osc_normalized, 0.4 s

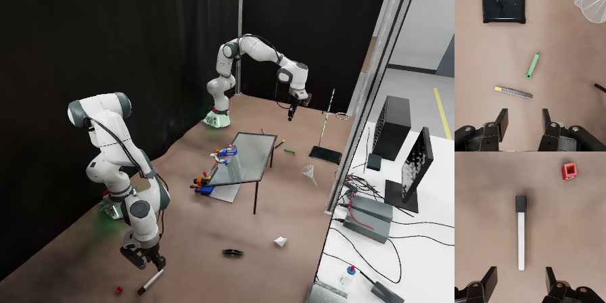R 395 -730 83, -1 -1 -100, -99 13 0, 62. L 593 425 282, -5 2 -100, 4 -100 -2, 46. Camera 954 -1103 1122, -39 70 -60, 88 48 0

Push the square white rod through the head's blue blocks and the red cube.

[-0.003, 0.001, -0.068, 0.000, 0.000, 0.000, -0.39, 0.000, 0.000, 0.000, 0.000, 0.000, 0.000, -0.02]
